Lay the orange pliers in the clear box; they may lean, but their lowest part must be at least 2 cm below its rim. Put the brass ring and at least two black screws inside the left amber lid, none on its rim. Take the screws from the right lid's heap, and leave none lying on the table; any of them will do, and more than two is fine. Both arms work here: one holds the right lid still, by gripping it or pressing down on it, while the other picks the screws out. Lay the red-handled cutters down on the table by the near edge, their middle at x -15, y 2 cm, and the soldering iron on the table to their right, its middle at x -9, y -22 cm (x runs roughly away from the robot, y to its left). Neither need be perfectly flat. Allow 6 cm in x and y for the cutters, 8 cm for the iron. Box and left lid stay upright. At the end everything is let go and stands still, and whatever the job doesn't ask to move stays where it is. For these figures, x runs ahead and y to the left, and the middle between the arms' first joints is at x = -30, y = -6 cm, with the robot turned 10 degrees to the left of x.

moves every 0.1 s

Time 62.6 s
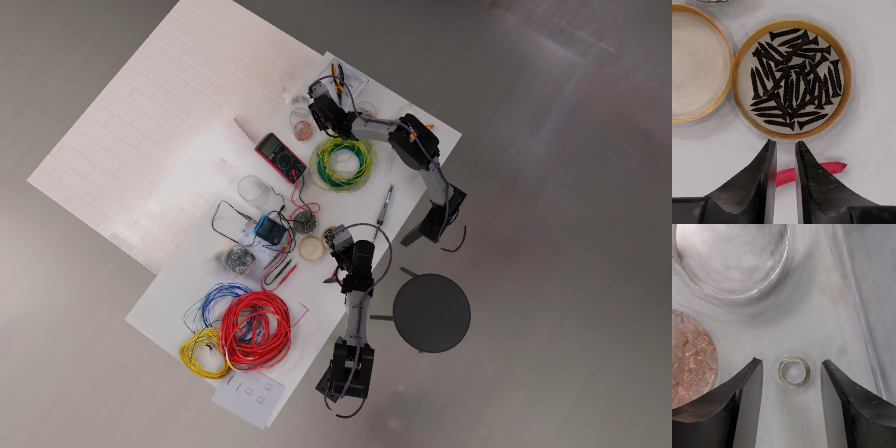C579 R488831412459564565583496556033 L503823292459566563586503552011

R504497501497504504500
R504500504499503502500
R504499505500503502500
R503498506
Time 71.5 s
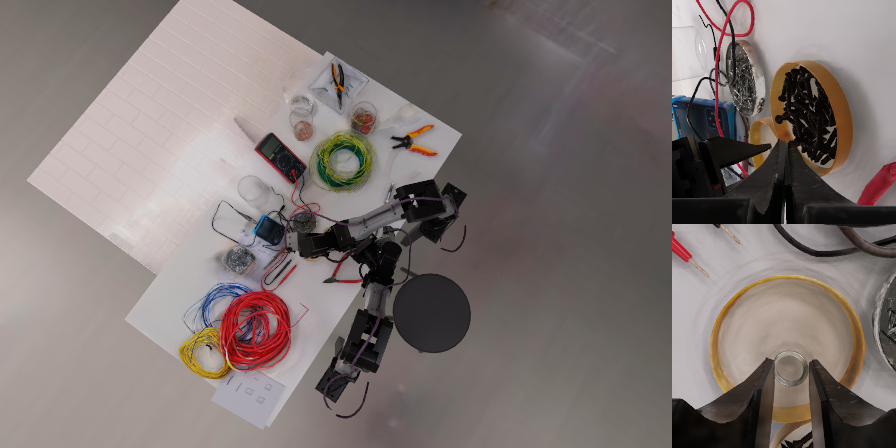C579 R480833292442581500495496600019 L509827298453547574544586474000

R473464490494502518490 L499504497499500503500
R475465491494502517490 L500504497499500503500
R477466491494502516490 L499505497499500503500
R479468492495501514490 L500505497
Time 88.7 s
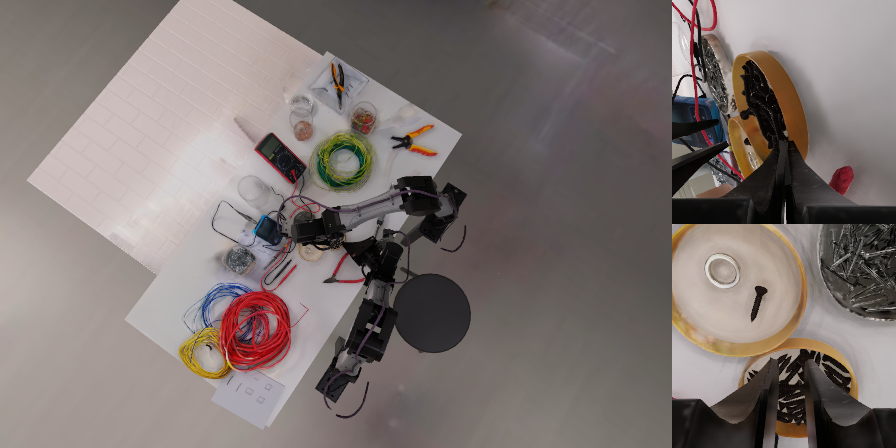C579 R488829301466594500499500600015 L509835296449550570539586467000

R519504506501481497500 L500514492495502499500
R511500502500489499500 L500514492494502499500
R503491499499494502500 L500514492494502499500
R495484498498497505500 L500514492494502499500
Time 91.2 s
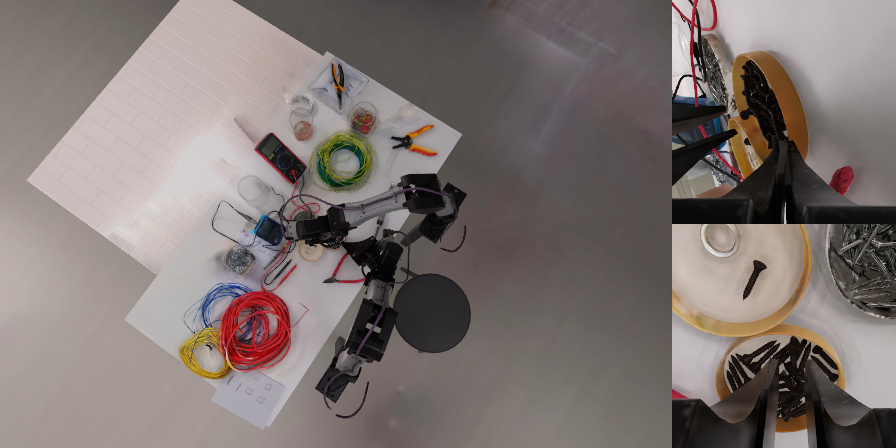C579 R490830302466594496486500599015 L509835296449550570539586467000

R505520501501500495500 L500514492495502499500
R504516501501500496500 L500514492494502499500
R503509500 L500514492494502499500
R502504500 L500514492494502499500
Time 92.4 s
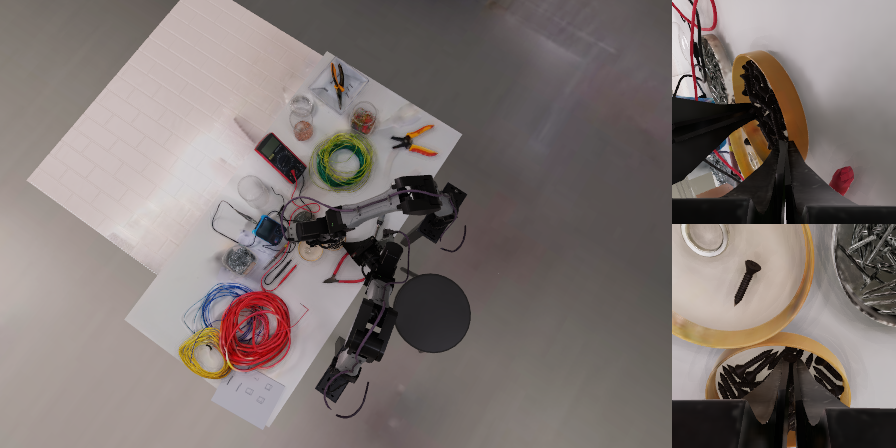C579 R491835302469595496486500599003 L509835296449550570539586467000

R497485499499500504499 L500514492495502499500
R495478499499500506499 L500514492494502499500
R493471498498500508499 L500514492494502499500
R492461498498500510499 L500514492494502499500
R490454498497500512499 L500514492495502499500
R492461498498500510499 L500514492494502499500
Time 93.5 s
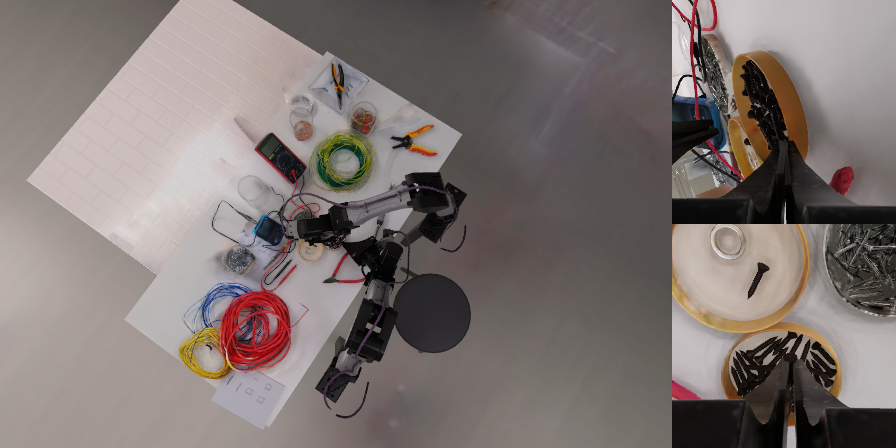C579 R489826302462592495486500599002 L509835296449550570539586467000

R497485499499500504499 L500514492494502499500
R498488499499500503499 L500514492494502499500
R499493499 L500514492494502499500
L500514492494502499500
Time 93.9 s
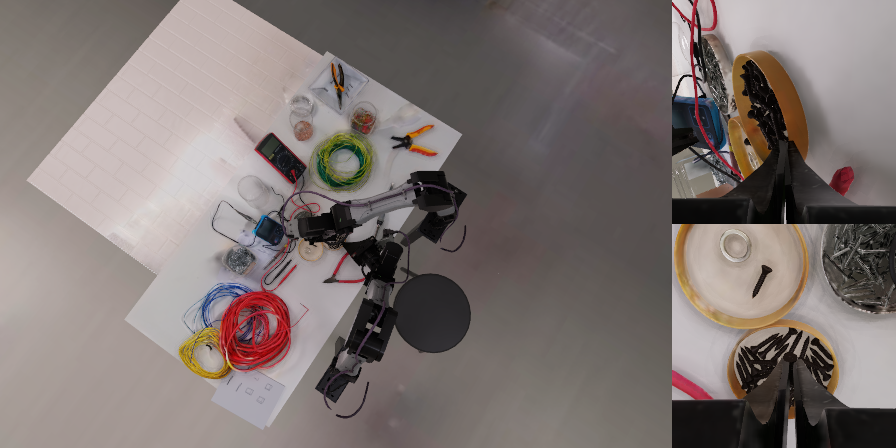C579 R488823301459591494486500599002 L509835296449550570539586467000

L500514492494502499500
L500514492495502499500
L500514492494502499500
R493501492500500501499 L500514492494502499500
R486501483499500503499 L500514492494502499500
R477501473499500505499 L500514492494502499500
R470505464498500506499 L501514492494502499500
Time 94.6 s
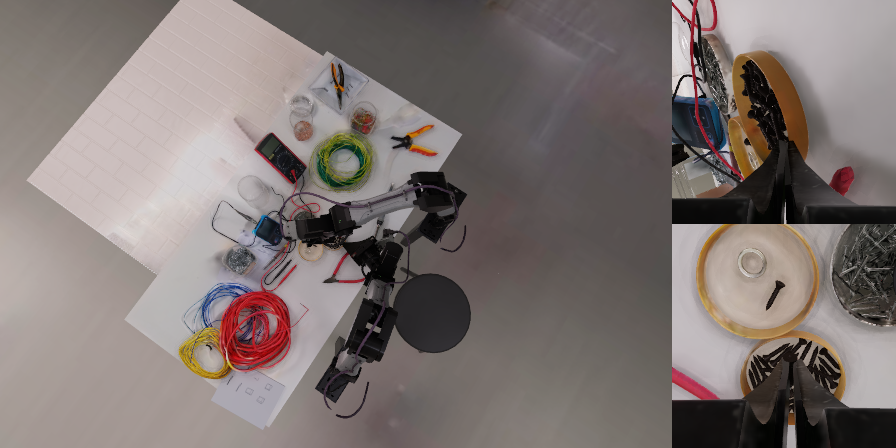C579 R485820298455589492485502599002 L509835296449550570539586467000

R474517468499500503499 L500514492494502499500
R480524477 L500514492495502499500
R487528490501503499499 L500514492494502499500
R491529495502503498499 L500514492494502499500
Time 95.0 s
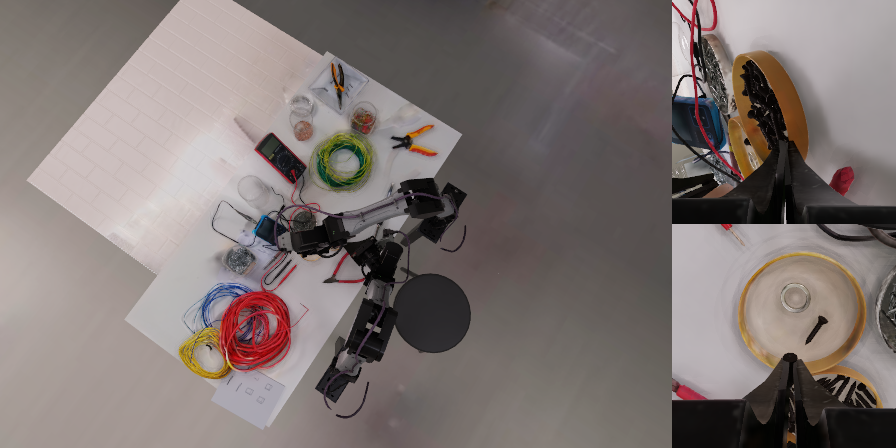C579 R482825291456589490483503599002 L509835296449550570539586467000

R492528497503503497499 L500514492494502499500
R493529497503503497499 L500514492494502499500
R493523498503503498499 L500514492494502499500
R494518498503502499499 L500514492494502499500
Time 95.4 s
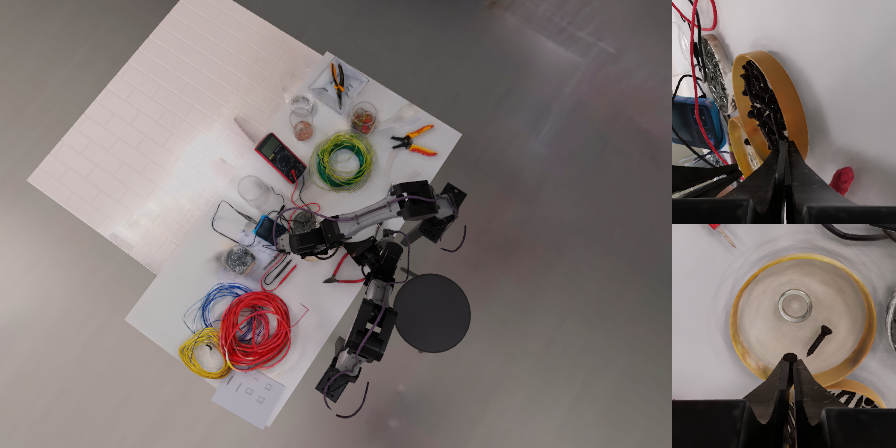C579 R482830291460591491484503599002 L509835296449550570539586467000

R494512498502502501499 L500514492494502499500
R493511498502502501499 L500514492495502499500
R494511498502502501514 L500514492494502499500
R494511498502502501514 L501514492495502499500
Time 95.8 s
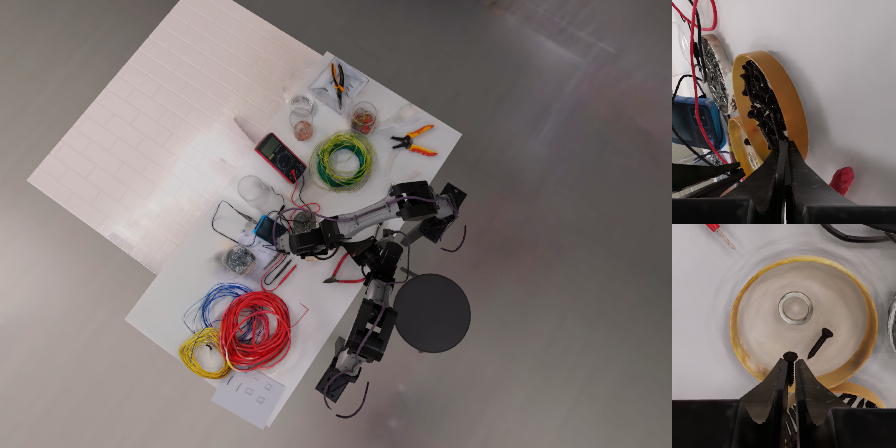C579 R481831291459591491485503599009 L509835296449550570539586467000

R494510498502502501511 L500514492494502499500
R495507499 L500514492494502499500
R496502500 L501514492494502499500
R497499501 L501514492494502499500
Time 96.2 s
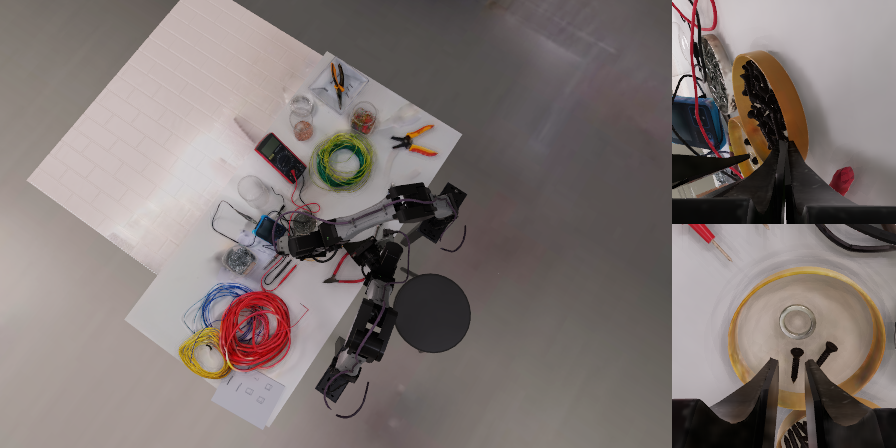C579 R480833290459591493486501599015 L509835296449550570539586467000

R498499501 L500514492494502499500
L500514492495502499500
L500514492495502499500
L500514492495502499500
L500514492494502499500
L500514492494502499500
L500514492494502499500
L500514492494502499500
L500514492495502499500
L500514492495502499500
L500514492494502499500
L500514492494502499500
L500514492494502499500
R499488499499500502500 L500508495497501499500
R497476499499500505500 L499501498500500500500
R496463499498500508500 L498495501502499500500
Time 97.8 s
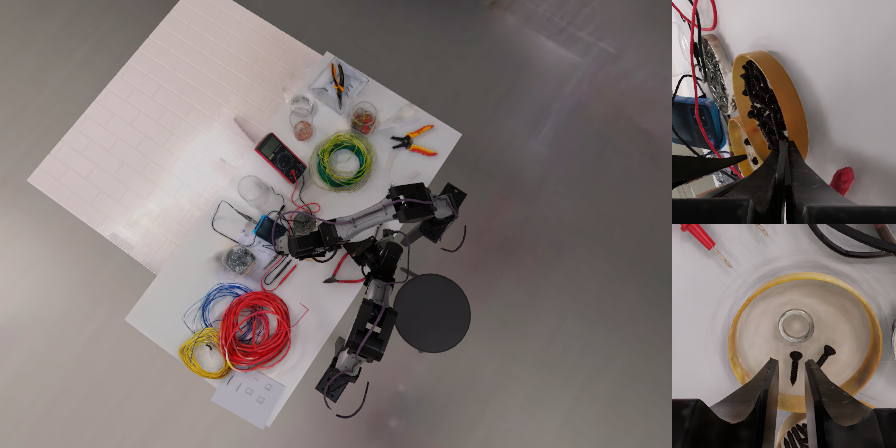C579 R480832290458591493486501599015 L509835296449550570539586467000

R496450500497500511500 L497489504505498501500
R501435505497500510514 L496483507507497501500
R507428510498500508514 L496477509509496502500
R516430516499499504521 L497465511512497500500
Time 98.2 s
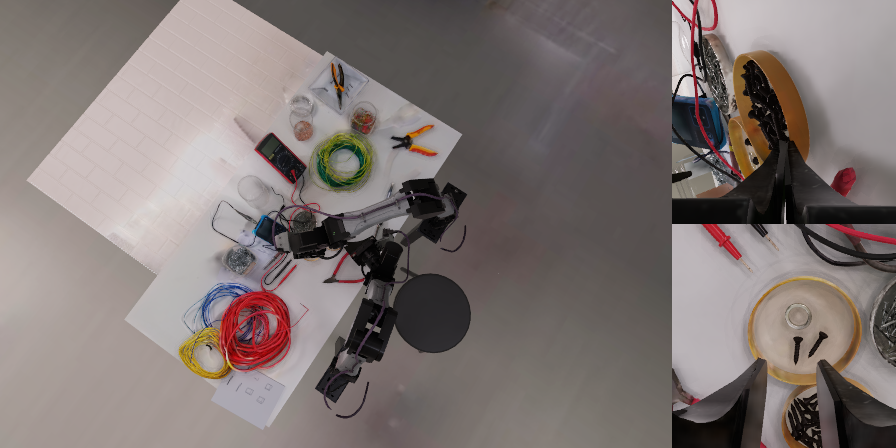C579 R478817290449586491486502599031 L509835297449550570539586467000

R523434520500499501514 L498453513515497499500
R527444523500499498517 L498441509518497498514
R527451521500498497510 L498429504520497497509
R523468513500497497505 L494425489519497498525
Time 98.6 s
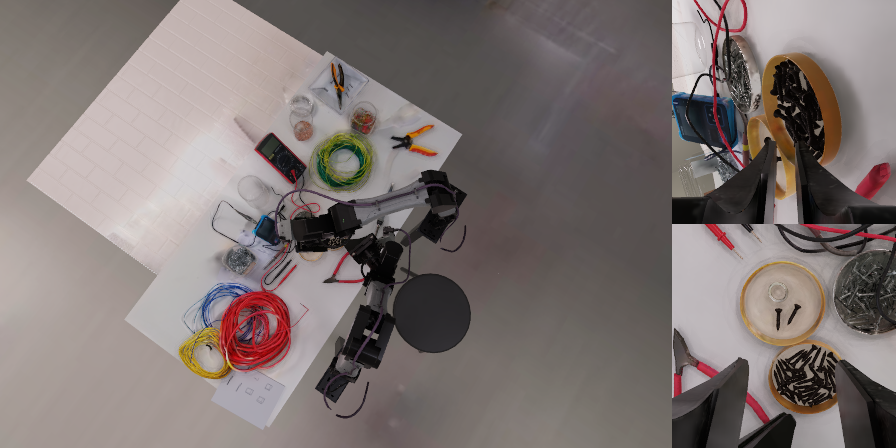C579 R481802296447584492488502599050 L509826298450546573542587474013

R520481507500497497500 L490431473514497499517
R517489503500497497500 L488445465509497502524
R514490502499497498500 L488453466507497503513
R512489501499497499500 L492465477507497503508
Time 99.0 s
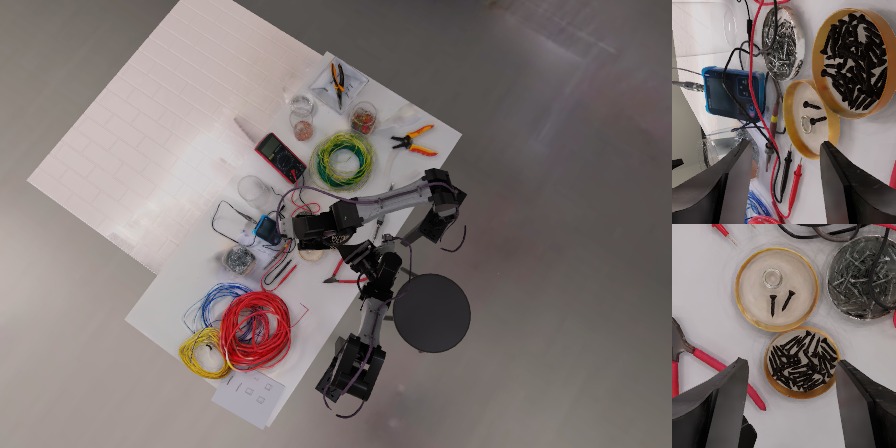C579 R483801297449586493488501599050 L506814289452544576544587478039

R511489501499497499500 L493473485506496504500
R509489501 L495477493507496504500
R506492501 L495477495508496504500
R503496501 L495476496509496503500
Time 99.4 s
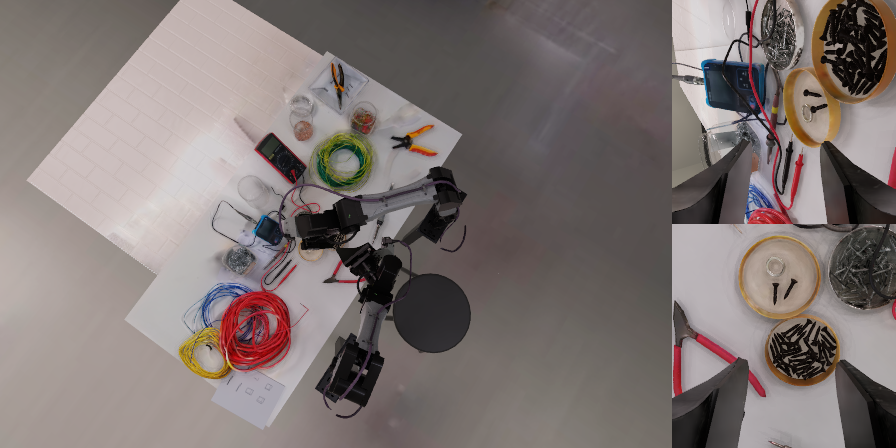C579 R485798297449586491486502599050 L506814287451545575544587476039

L495475496509496503500
L495476497509496503500
L496479500508497502500
L496487501505498502500
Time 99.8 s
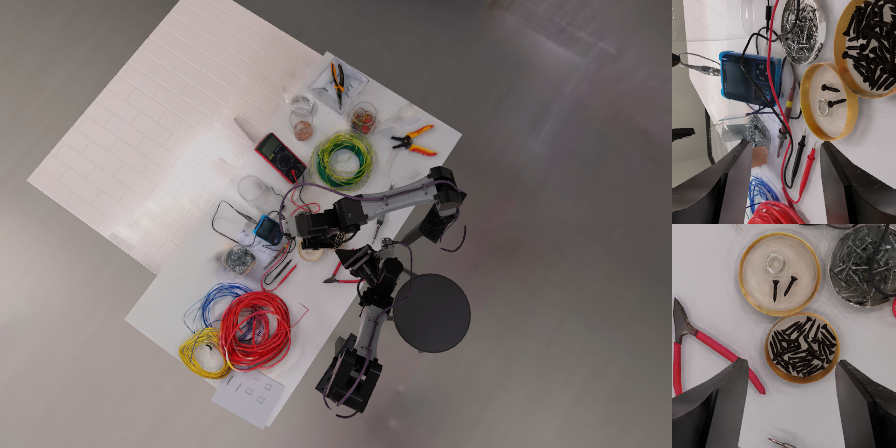C579 R486798297450586491485502599050 L505809287449540576543588483039

L498494501502499502500
L499497501
L500498501
hold
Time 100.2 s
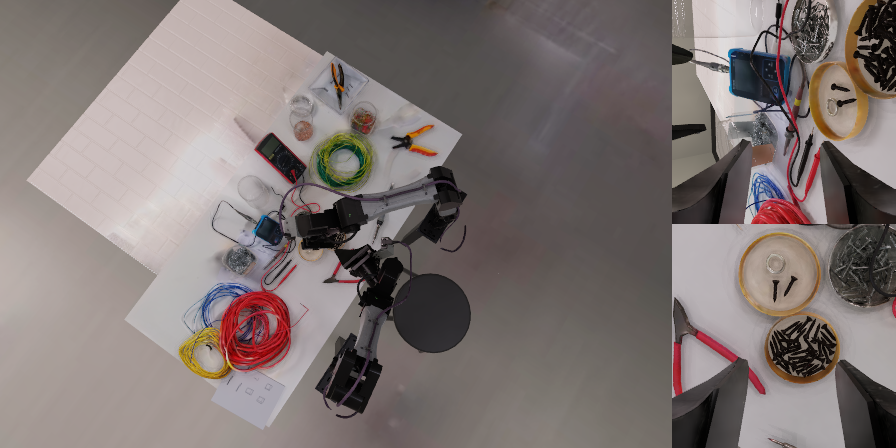C579 R486798297450586491485502599050 L505808287447538576542589484039

hold
hold
hold
hold
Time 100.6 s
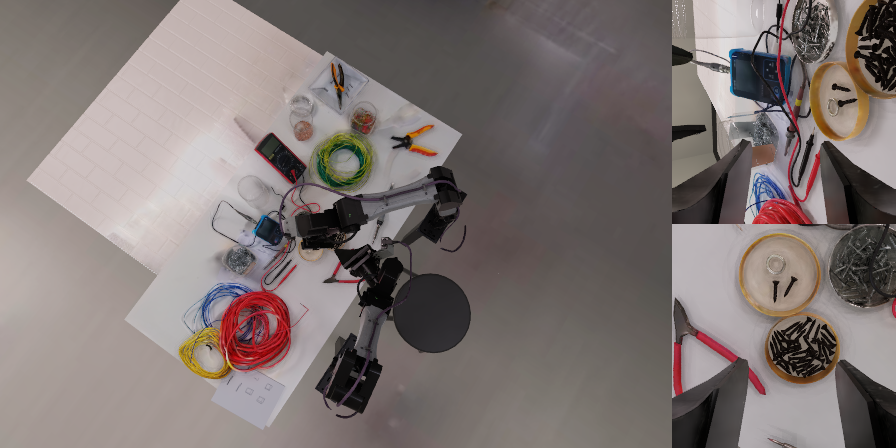C579 R486797297450586491485502599050 L505808287447538576542589484039

hold
hold
hold
hold
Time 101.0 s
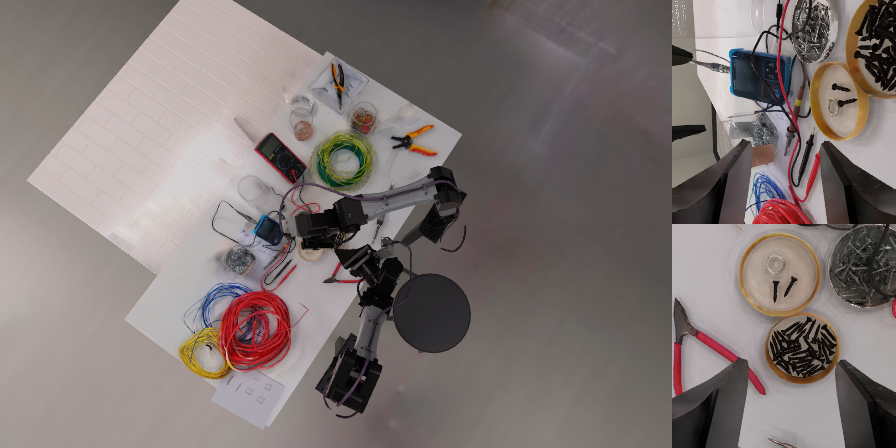C579 R486797297450586491485502599050 L505808287447538576542590484039

hold
hold
hold
hold
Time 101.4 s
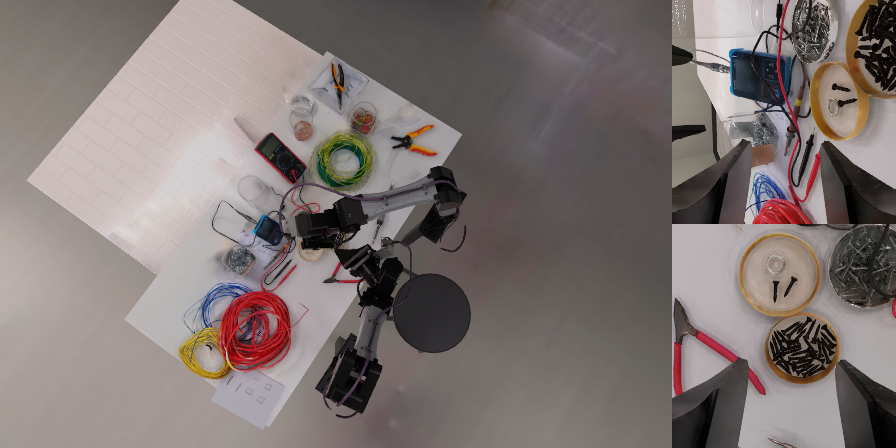C579 R486797297450586491485502599050 L505808287447538576542590484039

done
